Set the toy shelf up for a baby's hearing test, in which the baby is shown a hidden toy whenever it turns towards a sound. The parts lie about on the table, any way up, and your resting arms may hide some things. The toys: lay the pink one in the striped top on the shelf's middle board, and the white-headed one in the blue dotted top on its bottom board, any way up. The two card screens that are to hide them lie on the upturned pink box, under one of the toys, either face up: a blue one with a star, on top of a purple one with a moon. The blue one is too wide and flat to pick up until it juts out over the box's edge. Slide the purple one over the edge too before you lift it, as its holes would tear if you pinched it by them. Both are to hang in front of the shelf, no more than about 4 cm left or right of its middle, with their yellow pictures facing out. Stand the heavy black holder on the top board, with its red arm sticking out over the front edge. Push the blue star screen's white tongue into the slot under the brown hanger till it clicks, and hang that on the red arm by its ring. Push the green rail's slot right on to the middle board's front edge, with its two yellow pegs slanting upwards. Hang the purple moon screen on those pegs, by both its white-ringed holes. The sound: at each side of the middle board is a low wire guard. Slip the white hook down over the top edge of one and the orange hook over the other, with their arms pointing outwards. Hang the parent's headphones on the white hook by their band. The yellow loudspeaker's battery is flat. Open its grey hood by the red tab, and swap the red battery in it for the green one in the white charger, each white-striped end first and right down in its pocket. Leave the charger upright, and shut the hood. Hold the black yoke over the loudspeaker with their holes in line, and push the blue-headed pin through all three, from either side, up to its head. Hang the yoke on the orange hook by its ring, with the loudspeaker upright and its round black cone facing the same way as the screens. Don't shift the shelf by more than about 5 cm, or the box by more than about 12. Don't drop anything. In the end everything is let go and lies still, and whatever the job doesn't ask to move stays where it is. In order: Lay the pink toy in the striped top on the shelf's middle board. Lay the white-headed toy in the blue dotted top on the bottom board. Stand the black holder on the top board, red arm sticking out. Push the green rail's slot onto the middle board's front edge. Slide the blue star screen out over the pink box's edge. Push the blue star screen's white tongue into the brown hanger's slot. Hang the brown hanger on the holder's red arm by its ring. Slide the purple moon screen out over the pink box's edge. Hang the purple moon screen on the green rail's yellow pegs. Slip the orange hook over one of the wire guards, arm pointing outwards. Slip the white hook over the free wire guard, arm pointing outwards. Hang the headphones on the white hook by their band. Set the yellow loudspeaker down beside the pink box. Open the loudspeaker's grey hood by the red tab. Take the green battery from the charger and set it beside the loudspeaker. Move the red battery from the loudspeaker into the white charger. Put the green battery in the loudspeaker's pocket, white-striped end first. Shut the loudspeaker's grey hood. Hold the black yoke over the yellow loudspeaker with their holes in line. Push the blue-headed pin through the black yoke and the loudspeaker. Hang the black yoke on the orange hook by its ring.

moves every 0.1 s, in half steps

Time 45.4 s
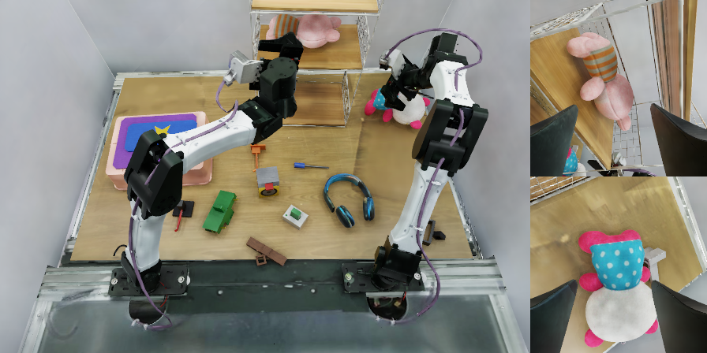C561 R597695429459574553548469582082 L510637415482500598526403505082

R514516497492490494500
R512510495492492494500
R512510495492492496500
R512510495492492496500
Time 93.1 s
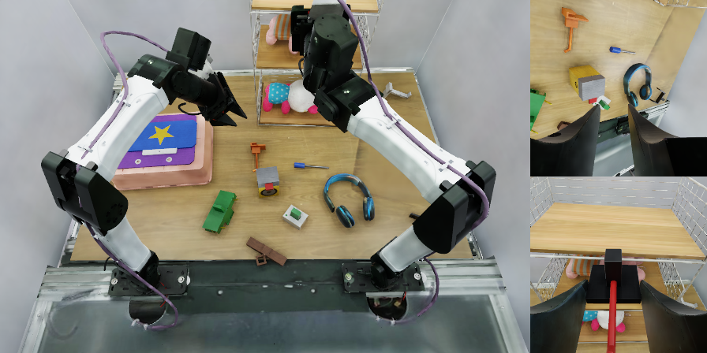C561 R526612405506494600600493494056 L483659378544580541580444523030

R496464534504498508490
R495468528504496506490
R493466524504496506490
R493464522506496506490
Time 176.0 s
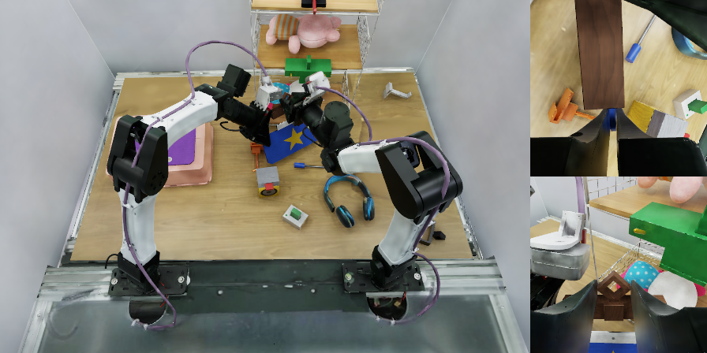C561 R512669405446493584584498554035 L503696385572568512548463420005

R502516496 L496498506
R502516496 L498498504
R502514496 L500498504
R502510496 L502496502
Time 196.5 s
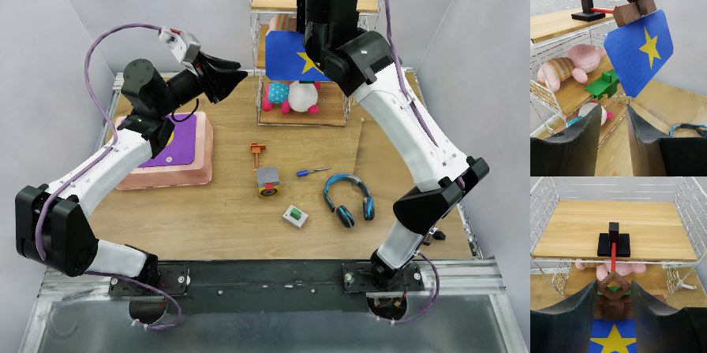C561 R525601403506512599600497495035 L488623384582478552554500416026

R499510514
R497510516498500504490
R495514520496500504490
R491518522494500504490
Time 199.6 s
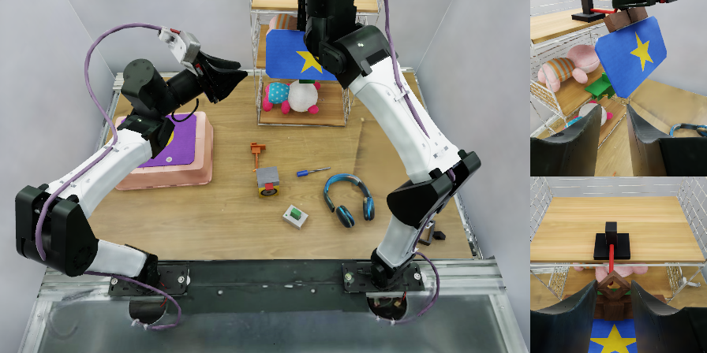C561 R526604407506515599600500494035 L488623384582478552554500416026

R491520520
R491526520
R489528521
R489528521
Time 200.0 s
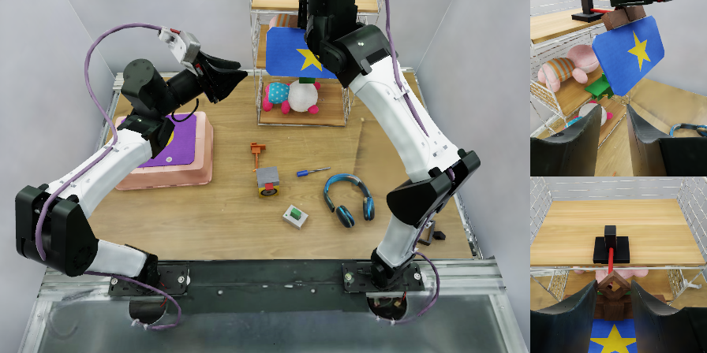C561 R526604408506514599600501494035 L488623384582478552554500416026

R489528519
R489528517
R489530515496498496490
R489530515496498496490
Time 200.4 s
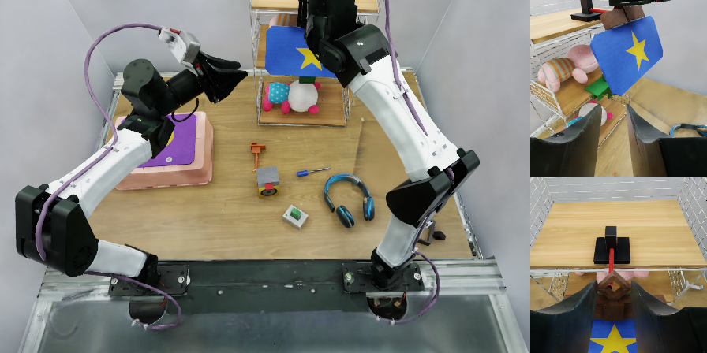C561 R526604409506514599600501494035 L488623384582478552554500416026

R491530516496498496490
R491530514494498494490
R494528510494500494490
R496522506494500494490
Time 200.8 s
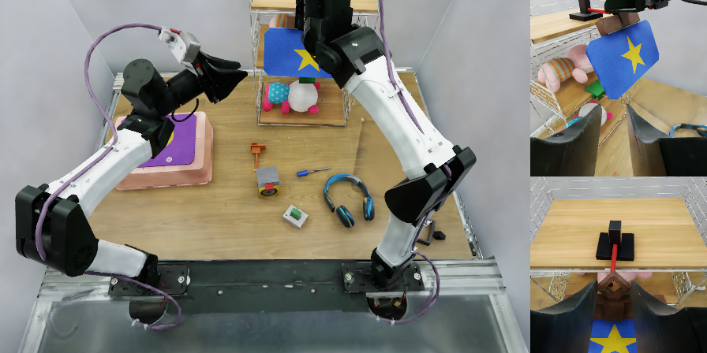C561 R525607411505515599600500494035 L488623384582478552554500416026

R500510500
R504494492
R504488490
R504490492
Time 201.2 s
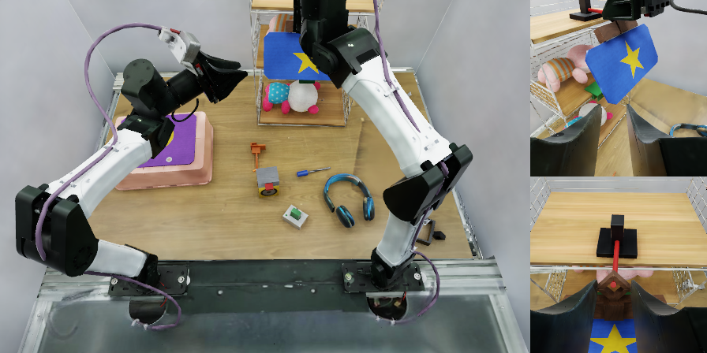C561 R524609412506516599600499495035 L488623384582478552554500416026

R504488492
R504490492
R504490492
R502490492
R502490492
R502490492
R502490492508500500490
R500492494514502499490
R500494498520502499490
R498488504526504501490
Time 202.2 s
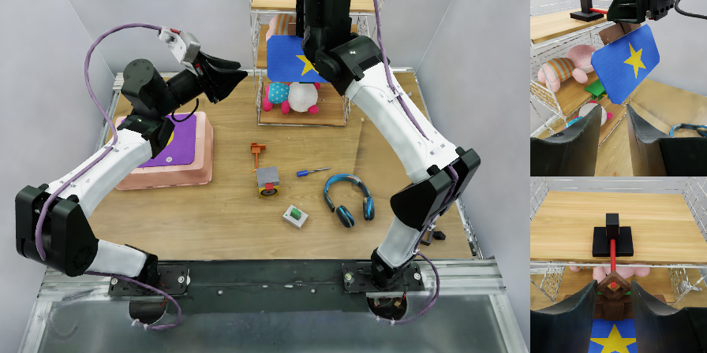C561 R526610410506513599600497495035 L488623384582478552554500416026

R494486510530504501490
R494484510530504501490
R494484510530504501490
R494486510530504501490
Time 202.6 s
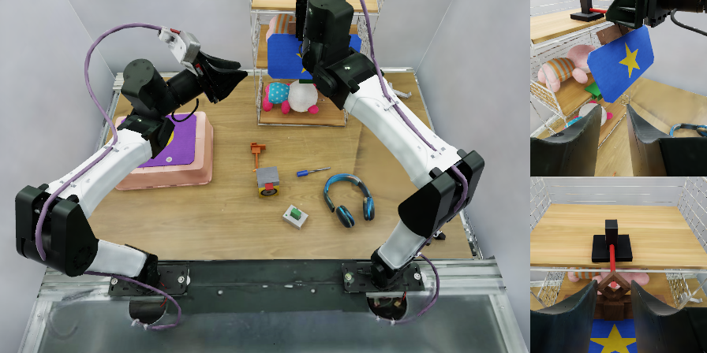C561 R526609411507501600600497493035 L488623384582478552554500416026

R492488508530504501490
R492490508530504501490
R492490506530504501490
R492488506530504501490
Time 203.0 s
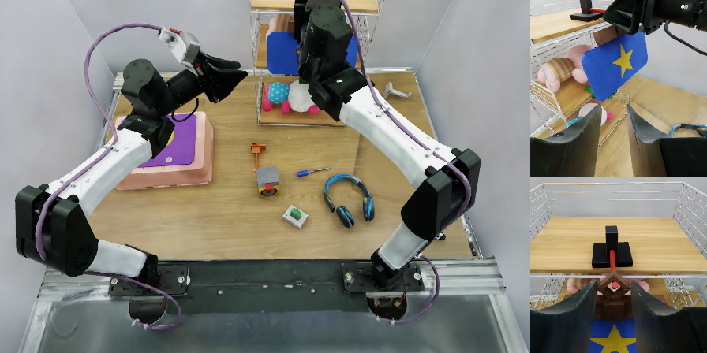C561 R526610412508489599600497491035 L488623384582478552554500416026

R494488504530502501490
R494488504530502501490
R494490504530502501490
R492490504530502499490
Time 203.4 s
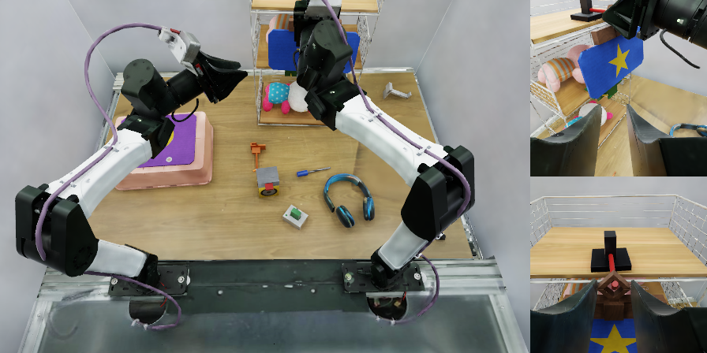C561 R526609412510478597599497489035 L488623384582478552554500416026

R494490506530502499490
R492494510532502500490
R489500511524500501490
R485508513516498499490
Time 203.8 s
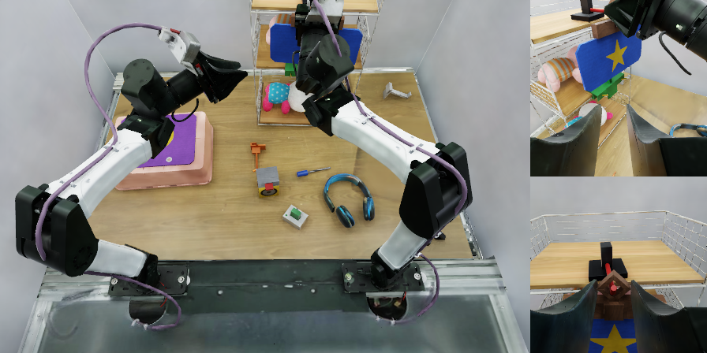C561 R527607412513467594599498486035 L488623384582478552554500416026

R483514513508496498490
R481518511506494498490
R481520513504494498490
R481520513504494498490
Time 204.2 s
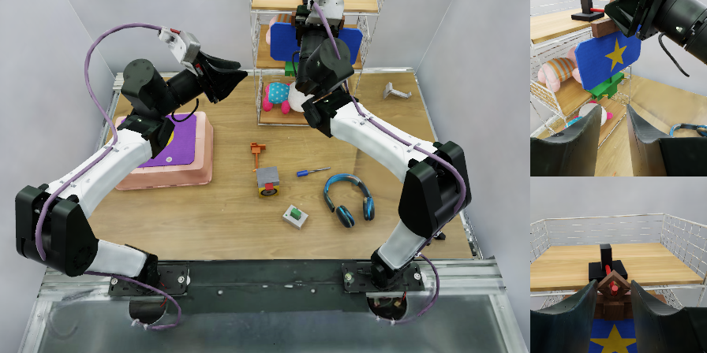C561 R527607411513465593599499486035 L488623384582478552554500416026

R479520513502494498490
R479520515502494498490
R479520515502494496490
R481520513
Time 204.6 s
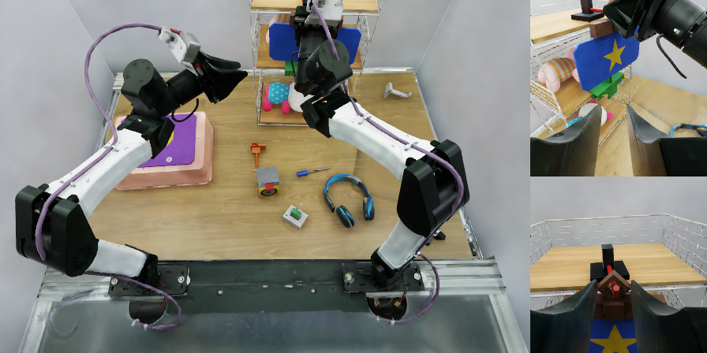C561 R526608412512464592599500487035 L488623384582478552554500416026

R486518509
R492510506
R498504502
R498504502
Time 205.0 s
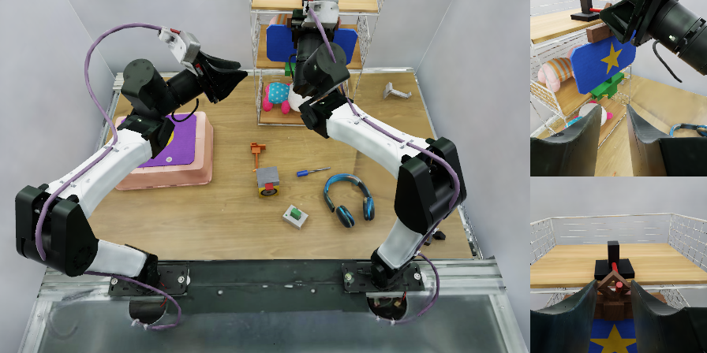C561 R525609413510463592599499489035 L488623384582478552554500416026

R498504502
R500504502
R500504502
R500504502
R498504502
R498504502
R498504502
R500504502
R500504502498502500522
R500504502498502500522
R500504502498502500521
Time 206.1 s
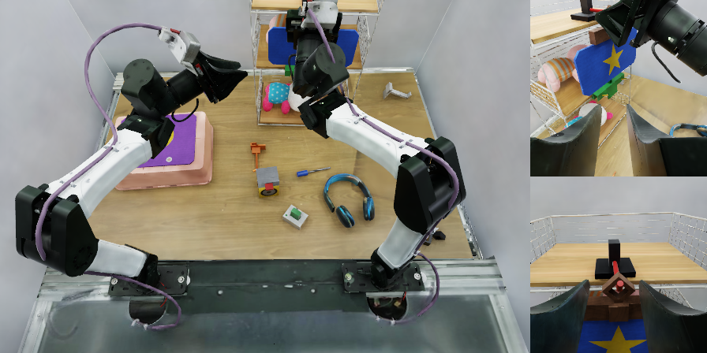C561 R525610413510464593599498489055 L488623384582478552554500416026

hold
R506492496
R506490496
R506490496
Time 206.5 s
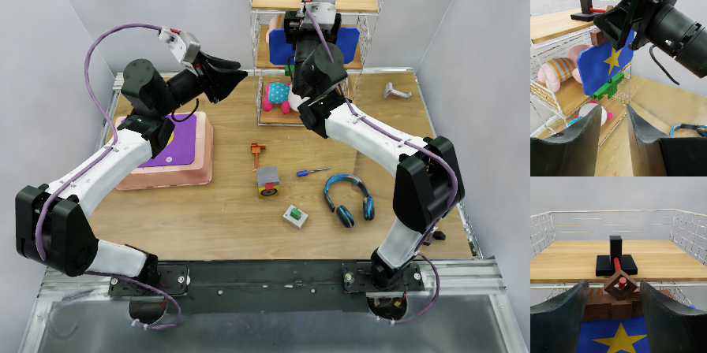C561 R524611414510464593599497488056 L488623384582478552554500416026

R506490496
R506490496
R506490496
R506490496
R504490496
R504490496
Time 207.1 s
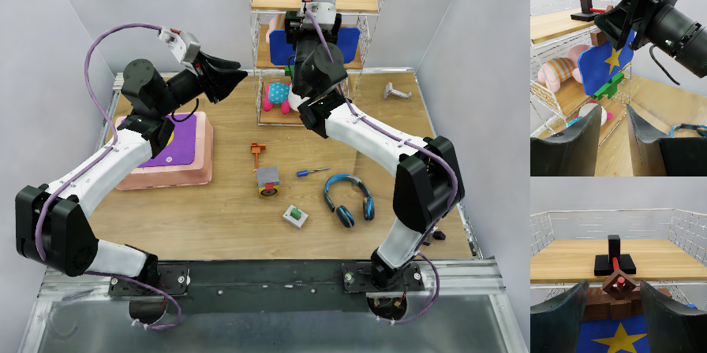C561 R525611414511465593599497488056 L488623384582478552554500416026

R502490496
R502490496
R502490496
R502490496
R502490496
R502490496
R502492496
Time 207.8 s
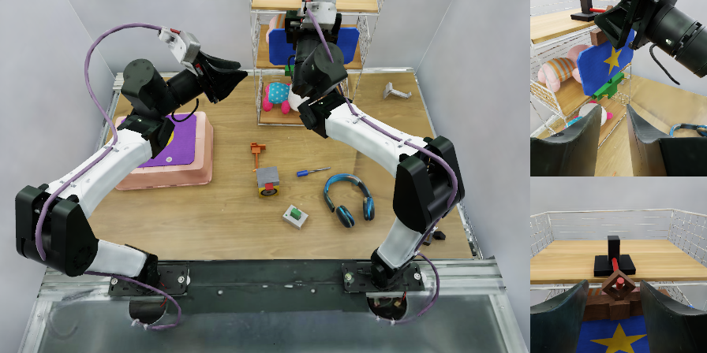C561 R525611414511465593599498488056 L488623384582478552554500416026

R502492496
R502492496
R502492498
R502494498
R500496498
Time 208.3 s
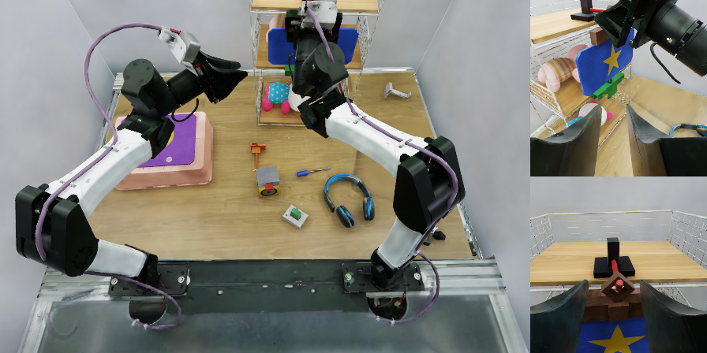C561 R525610413511464593599498488056 L488623384582478552554500416026

hold
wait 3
R501492484 L472514503492492504500
R501484470502498502500 L446528505486484507500
R502476456504498504500 L422540506480478509500
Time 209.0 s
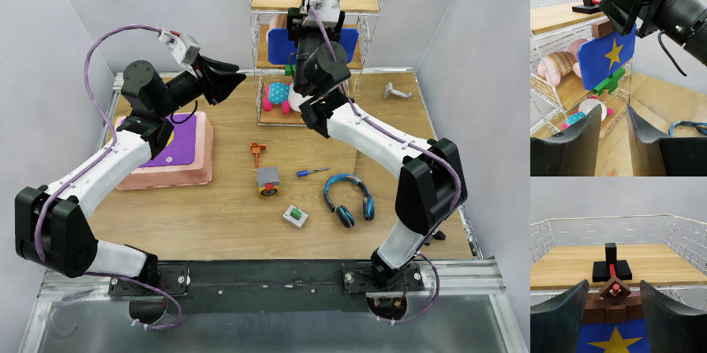C561 R526606411511462592599500488056 L485626385581481555556498417026

R500488462 L430528505484480507500
R492514466 L426522500486480509500
R485542469490500494500 L426528498481480513500
R477558471486500491500 L416538500477478515500
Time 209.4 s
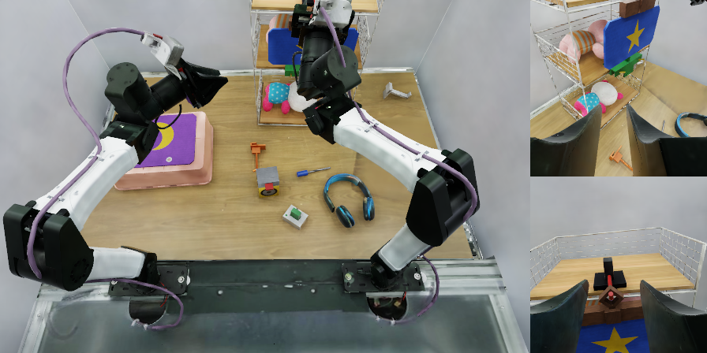C561 R526601404512459590599504489056 L474630386575489565565494424026

R466572466485500483500 L406538501475476515474
R460576464487500477500 L404536499475476517474
R458582466489500473500 L412534500475478515484
R451594474490500467500 L414532496475478515500
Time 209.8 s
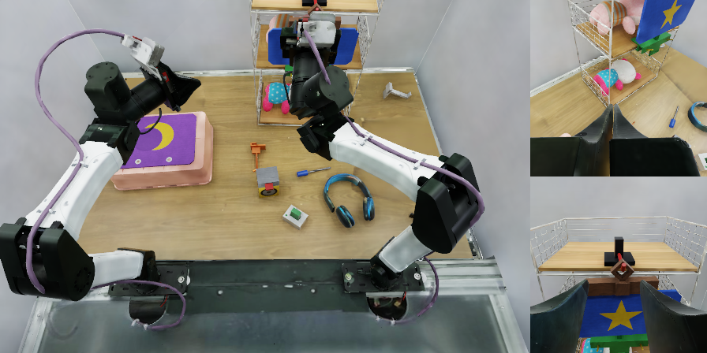C561 R522607398508461592599497490056 L461635388567500574574490433000

R449598479492500464500 L418524494477480515500
R445602483492500460500 L414516494479478515500
R454586492494500466500 L436496493487484511500
R452592494492500464500 L436498495487486511500
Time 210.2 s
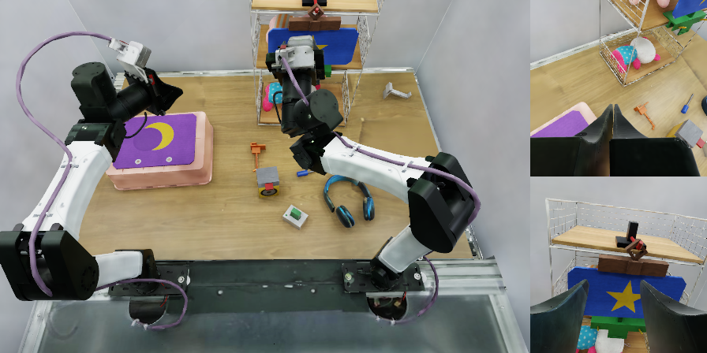C561 R516615393502461592598484491056 L449643389557515581582486445000

R450596490492500462500 L434506499485486513500
R443604483492498458500 L420514502481482513500
R449594487492496464500 L438510503485486511500
R449596487492498462484 L436518501483486511500
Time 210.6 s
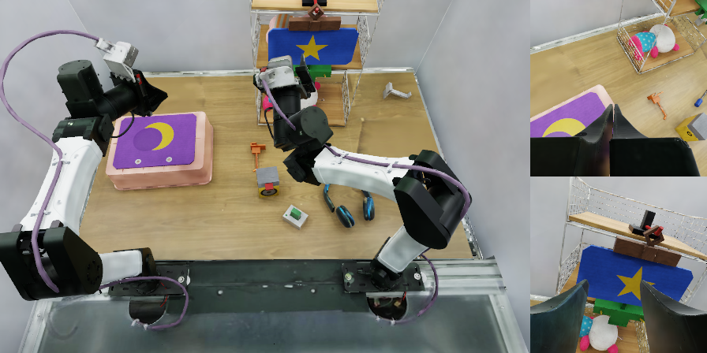C561 R510623390497462592595471491056 L439646390549524584587486454000

R447596483494496462484 L430518499481484513500
R439602479494496458488 L416514500481480515500
R433612477494494454500 L410516500481478517500
R435612477494496452500 L412524498481480517500
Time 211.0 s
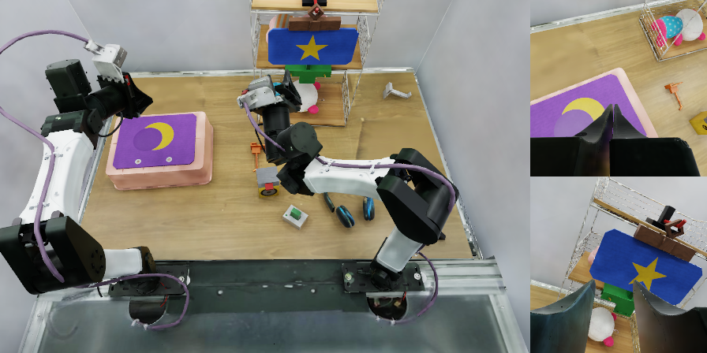C561 R503633386490464593589455492040 L426652390537537585593486466000

R439608475494496454500 L414530496479480515500
R441604473496496454500 L414536498479480515500
R443606471496496454500 L414536498481480515500
R445608471496496454500 L416536498481482515500
